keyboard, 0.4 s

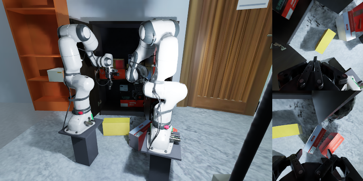R 52 477 1082, 16 99 2, 98 -16 -14, 90. L -279 424 1273, 0 99 -11, 53 -9 -84, 1. Camera 921, 0 33 94, 100 -1 0

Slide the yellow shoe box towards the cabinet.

R> a36 f30 w6 q1 l1 L> d10 f39 w3 k3 e5 j1 x1
